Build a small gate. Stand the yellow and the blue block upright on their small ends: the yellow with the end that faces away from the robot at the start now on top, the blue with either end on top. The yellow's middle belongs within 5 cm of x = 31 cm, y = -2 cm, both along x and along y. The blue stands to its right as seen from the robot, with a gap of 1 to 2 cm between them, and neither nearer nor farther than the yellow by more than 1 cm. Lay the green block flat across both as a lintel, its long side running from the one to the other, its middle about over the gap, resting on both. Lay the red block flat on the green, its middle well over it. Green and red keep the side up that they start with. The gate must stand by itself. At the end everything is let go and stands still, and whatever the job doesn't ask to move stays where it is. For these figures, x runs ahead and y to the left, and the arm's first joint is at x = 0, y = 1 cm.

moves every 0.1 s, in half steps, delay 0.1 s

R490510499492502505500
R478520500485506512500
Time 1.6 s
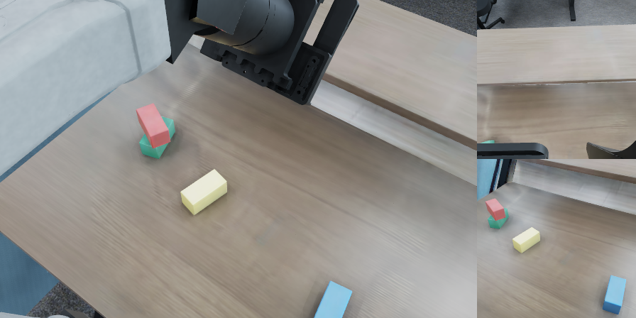C553 R508591350543568559581500441074

R447552497461514530500
R417592492439522548500
R389640479415530571500
R371668457398538585500
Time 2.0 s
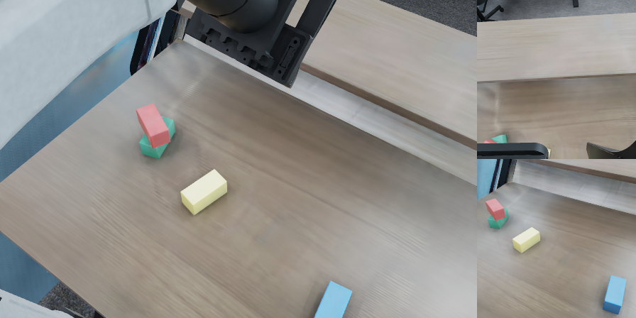C553 R499596356533582547579503439074

R382672444400536581500
R396662442411532575500
R420632448434524559500
R444608461452516547500
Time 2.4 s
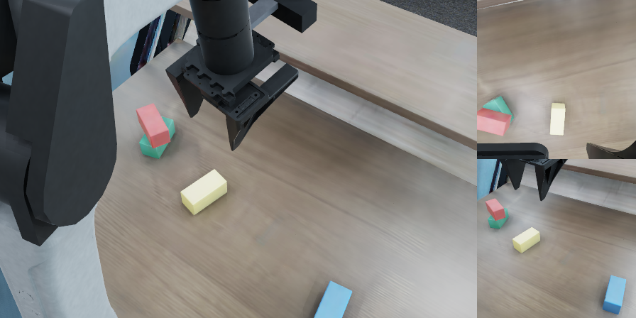C553 R486623352502600501568499427074

R461576472469510533500
R469562473475506527500
R475544472480506520500
R479534472484506516500
